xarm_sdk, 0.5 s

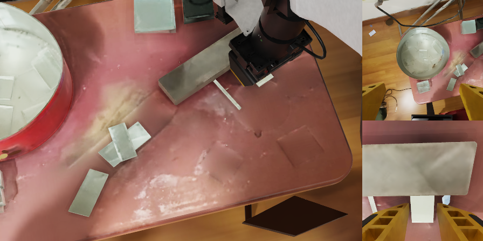R 396 -123 14, 10 8 -99, 59 -81 -1, 34. L 274 271 308, 47 0 -88, 0 -100 0, 94. Camera 0 0 701, 40 -1 -91, 0 -100 1
right.set_servo_cartesian([395.5, -122.7, 14.4, -179.7, -7.3, 36.0])
right.set_gripper_position(308)
left.set_servo_cartesian([274.0, 271.0, 307.7, -179.9, -28.1, -0.3])
left.set_gripper_position(850)

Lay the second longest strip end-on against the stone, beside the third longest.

right.set_servo_cartesian([373.1, -80.3, 95.6, -180.4, -10.0, 28.3])
right.set_gripper_position(301)
left.set_servo_cartesian([274.0, 271.0, 307.8, -179.9, -28.1, -0.3])
